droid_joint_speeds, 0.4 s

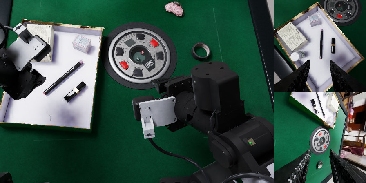R joints 24 40 36 -40 -8 -82, 210 -111 170, 59 42 -70, 71 15 69, 45. L joints 0 70 47 -42 21 39, 273 170 120, 37 -36 -86, -69 -72 0, 47. Camera 1 2 704, 36 -12 -93, -4 -99 11

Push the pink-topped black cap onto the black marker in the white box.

[0.00, 0.00, 0.00, 0.00, 0.00, 0.00, 0.51, 0.01, 0.00, 0.00, 0.00, 0.00, 0.01, 0.50]
